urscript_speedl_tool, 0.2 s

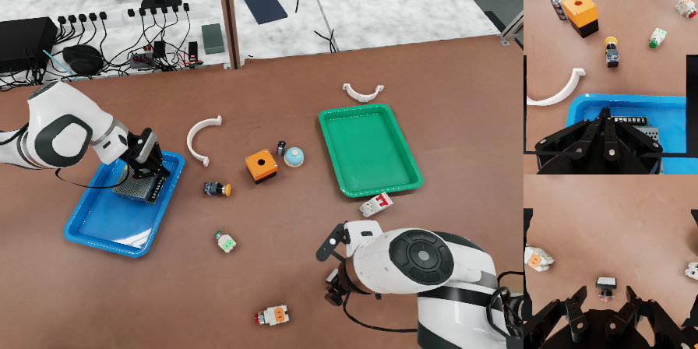R 192 672 26, 0 100 0, 65 0 76, 83. L -312 687 328, 41 90 -13, -22 -4 -98, 4. Camera 723, -1 91 42, 100 1 0

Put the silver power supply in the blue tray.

speedl(in_tool([0.000, 0.000, 0.000, 0.00, 0.00, 0.00]), a=5) # right
rq_move(18) # right
speedl(in_tool([-0.003, -0.002, 0.000, 0.01, -0.01, 0.00]), a=5) # left
rq_move(254) # left
